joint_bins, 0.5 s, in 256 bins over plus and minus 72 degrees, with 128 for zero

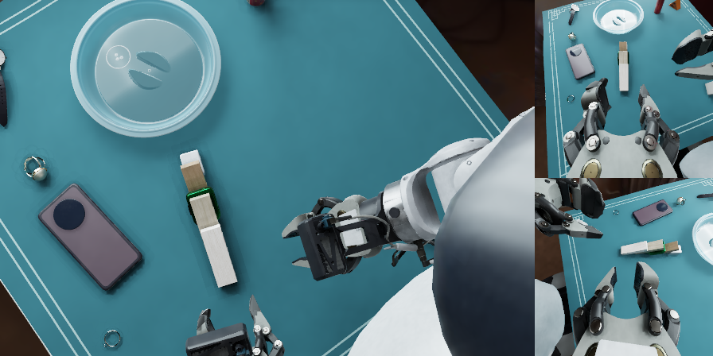R joints -46 -40 -8 -120 -54 13 14, 215 38 140, 27 80 -54, 95 -33 0, 31. L joints 98 -29 -19 -125 49 51 19, 198 154 142, 82 -28 -50, -32 -95 1, 50. Camera 197 97 1015, 13 -10 -99, -59 -81 0

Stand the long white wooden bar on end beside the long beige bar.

done
